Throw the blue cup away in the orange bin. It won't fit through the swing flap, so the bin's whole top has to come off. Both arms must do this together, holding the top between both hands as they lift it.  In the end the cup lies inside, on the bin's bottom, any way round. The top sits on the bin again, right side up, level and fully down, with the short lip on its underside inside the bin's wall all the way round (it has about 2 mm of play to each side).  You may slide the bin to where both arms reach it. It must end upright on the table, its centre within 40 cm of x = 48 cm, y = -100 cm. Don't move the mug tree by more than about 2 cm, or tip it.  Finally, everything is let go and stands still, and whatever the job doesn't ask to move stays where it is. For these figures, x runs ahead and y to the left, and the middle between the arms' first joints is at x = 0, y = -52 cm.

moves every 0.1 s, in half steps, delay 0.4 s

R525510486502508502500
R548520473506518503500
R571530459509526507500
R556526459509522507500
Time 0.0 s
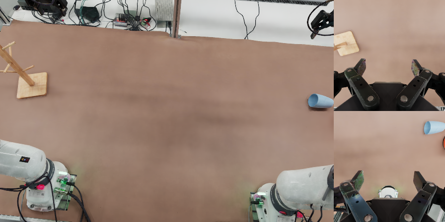C563 R651654403500600490599498485084e633611296 L389663440503600504600497493084e369611320

R551526449511524509500
R547526447513526509500
R551528445515530511500
R536522452513526509500
R538524450513526511500
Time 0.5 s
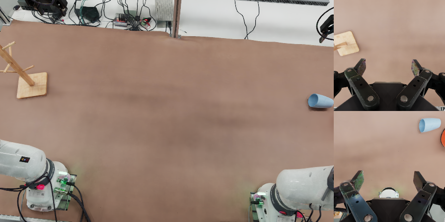C563 R663659400498600492597500475084e634610292 L389663440503600504600497493084e369611320

R542526452513528511500
R551530449515532511500
R538524458513526509500
R538524456513526509500
R540524456513528511500
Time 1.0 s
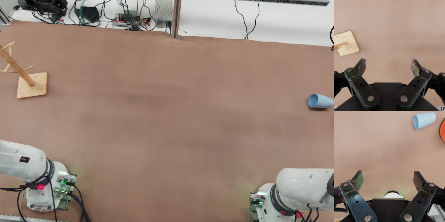C563 R675663393494600498592505462084e635609284 L389663440503600504600497493084e369611320

R550528453515530511500
R536522460513526509500
R538522458513526509500
R540522458515528509500
R550524455515530511500
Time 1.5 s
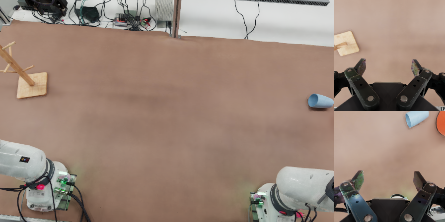C563 R687669386491599505585510449084e635608278 L389663440503600504600497493084e369611320

R537518462513526509500
R539520462513526509500
R541520462515528509500
R550524459517530510500
R537518466515526509500
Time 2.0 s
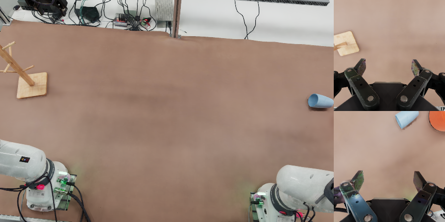C563 R699674378489599511576516437084e635608274 L389663440503600504600497493084e369611320

R539518464515526509500
R543518464515526509500
R551522461517528508500
R537516468513524507500
R543518468513524507500
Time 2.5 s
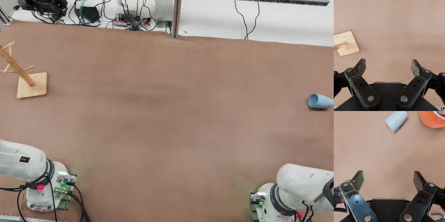C563 R711679372487598518566522428084e636608272 L389663440503600504600497493084e369611320

R547520469515526509500
R559524466517528508500
R548520473513524507500
R554524473513522507500
R558526474513524507500
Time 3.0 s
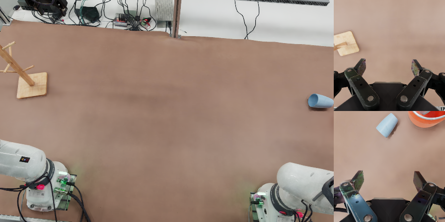C563 R721684365487596525554528421084e637608271 L389663440503600504600497493084e369611320

R570532471513526507500
R556526477511520505500
R560528474511520505500
R564528474513522507500
R573530469515526507500
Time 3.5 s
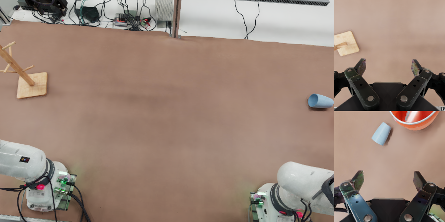C563 R732688358488594533539535415084e639608271 L389663440503600504600497493084e369611320

R562522474511520505500
R566524474511522505500
R570522477511524505500
R582526474513528505500
R592532471515534507500
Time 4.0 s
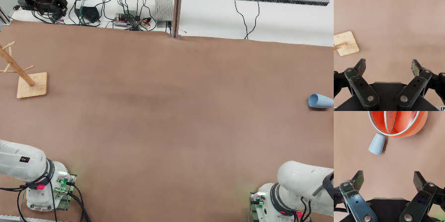C563 R743694351490591540524541412084e643609274 L389663440503600504600497493084e369611320

R596538473515538507500
R581532480513530505500
R579536487511530505500
R581538490511530505500
R576534493511526505500
